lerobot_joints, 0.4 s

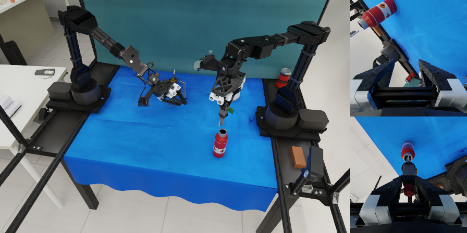R joints 38 -3 -1 -2 94 68, -207 -194 265, 0 1 -100, 87 -49 0, 24. L joints -14 8 26 37 10 77, -97 -23 154, -8 -75 -66, 53 53 -66, 47. Camera -819 -128 792, 70 13 -70, 17 -99 -1
{"right_j1.pos": 38.0, "right_j2.pos": -3.3, "right_j3.pos": -1.2, "right_j4.pos": -1.9, "right_j5.pos": 93.8, "right_j6.pos": 67.9, "right_grip.pos": 43, "left_j1.pos": -14.5, "left_j2.pos": 7.5, "left_j3.pos": 26.1, "left_j4.pos": 36.8, "left_j5.pos": 9.8, "left_j6.pos": 76.9, "left_grip.pos": 85}

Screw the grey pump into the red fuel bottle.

{"right_j1.pos": 38.4, "right_j2.pos": -3.2, "right_j3.pos": -0.2, "right_j4.pos": -1.8, "right_j5.pos": 94.0, "right_j6.pos": 68.0, "right_grip.pos": 0, "left_j1.pos": -12.7, "left_j2.pos": 11.9, "left_j3.pos": 24.8, "left_j4.pos": 29.1, "left_j5.pos": -1.1, "left_j6.pos": 65.5, "left_grip.pos": 88}
